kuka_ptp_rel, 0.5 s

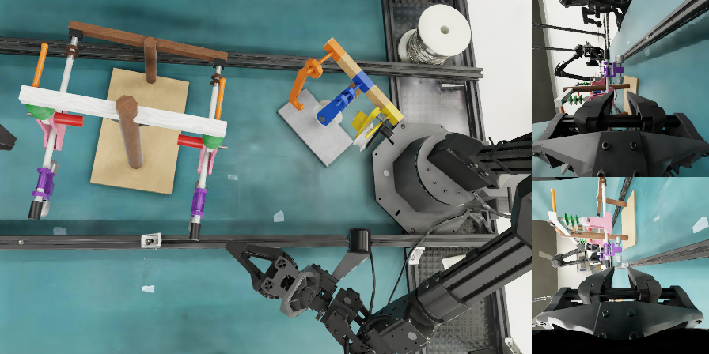R joints 52 16 37 101 -75 45, -129 -116 110, 59 75 -31, -7 -33 -94, 26. L joints 46 -9 75 81 -65 59, 16 197 110, -40 -86 -31, 3 32 -95, 26. Camera -171 -3 758, 22 -22 -95, -3 -97 22

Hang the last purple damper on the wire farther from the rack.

END
